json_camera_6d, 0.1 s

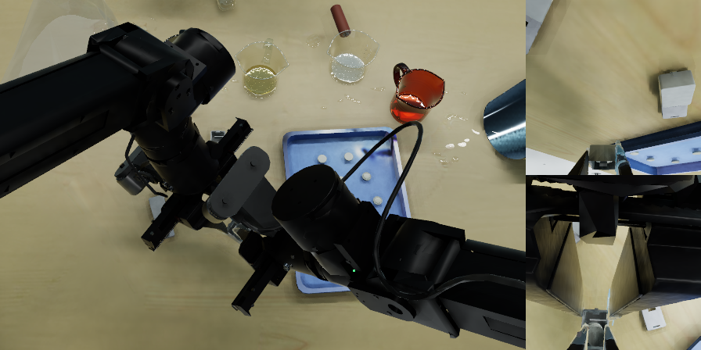R -19 60 682, -59 -7 80, 57 -75 35, 10. L -39 53 698, 35 62 71, 57 -74 36, 17. Camera 711, 4 -40 -92
{"right": {"position": [-0.019, 0.060, 0.682], "rotation": [-0.572, -0.661, -0.485, 0.567, -0.746, 0.349], "gripper": 0.010}, "left": {"position": [-0.039, 0.053, 0.698], "rotation": [-0.743, -0.276, 0.610, 0.571, -0.737, 0.362], "gripper": 0.017}}

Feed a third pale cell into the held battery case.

{"right": {"position": [-0.019, 0.061, 0.684], "rotation": [-0.580, -0.656, -0.484, 0.561, -0.752, 0.347], "gripper": 0.025}, "left": {"position": [-0.039, 0.053, 0.698], "rotation": [-0.743, -0.276, 0.609, 0.571, -0.736, 0.363], "gripper": 0.003}}
